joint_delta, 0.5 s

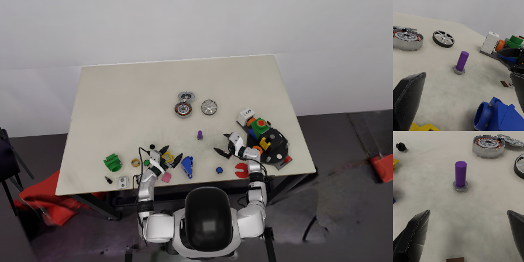R joints -34 -25 1 35 11 4 57, 393 -106 68, 59 76 -27, 79 -61 2, 83. L joints -7 19 8 -3 -32 20 -42, 341 111 102, 76 -65 -1, -62 -72 31, 83. Camera -100 35 1049, 49 -3 -87, -5 -100 0

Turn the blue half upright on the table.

L554560459379533530489500
